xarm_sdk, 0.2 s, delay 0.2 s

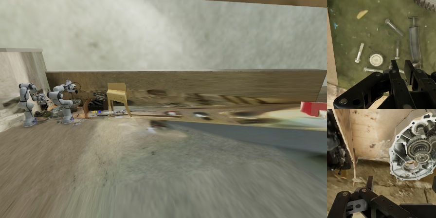R 352 -363 418, 51 -1 -86, 1 100 -1, 88. L 492 293 82, 0 0 -100, -1 100 0, 16. Camera -2819 -1555 1229, 92 -17 -36, -19 -98 0
right.set_servo_cartesian([352.5, -363.3, 418.0, -179.6, 30.6, 179.8])
right.set_gripper_position(850)
left.set_servo_cartesian([492.3, 293.2, 81.7, -180.0, 0.0, -179.6])
left.set_gripper_position(157)

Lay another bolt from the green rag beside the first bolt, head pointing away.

right.set_servo_cartesian([352.5, -363.3, 418.1, -179.6, 30.6, 179.8])
left.set_servo_cartesian([483.3, 297.0, 59.8, -180.0, -0.1, -179.6])
left.set_gripper_position(162)
